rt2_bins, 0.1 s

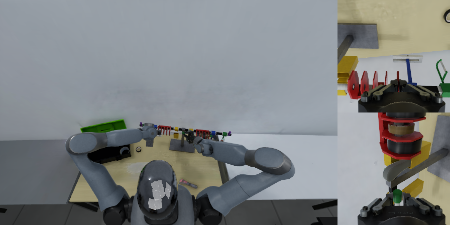R 522 -150 304, 74 38 -55, -62 10 -77, 18. L 540 64 300, 58 -10 -81, 16 99 -1, 4. Camera -111 -51 1242, 68 2 -74, 0 -100 -3

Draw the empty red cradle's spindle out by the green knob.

0 128 127 128 128 128 128 255 128 128 128 128 128 128 255
